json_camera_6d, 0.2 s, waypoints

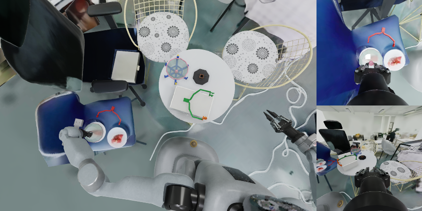R 593 37 944, -46 -66 59, 84 -53 7, 21. L -485 199 1240, 0 13 99, 99 17 -2, 23. Camera 1141, 0 -12 -99
{"right": {"position": [0.593, 0.037, 0.944], "rotation": [-0.269, -0.526, -0.807, 0.844, -0.532, 0.065], "gripper": 0.021}, "left": {"position": [-0.485, 0.199, 1.240], "rotation": [0.172, -0.977, 0.123, 0.985, 0.170, -0.025], "gripper": 0.023}}

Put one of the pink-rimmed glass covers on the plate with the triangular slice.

{"right": {"position": [0.593, 0.037, 0.944], "rotation": [-0.268, -0.526, -0.807, 0.844, -0.532, 0.067], "gripper": 0.021}, "left": {"position": [-0.486, 0.200, 1.249], "rotation": [0.172, -0.977, 0.125, 0.985, 0.170, -0.021], "gripper": 0.001}}
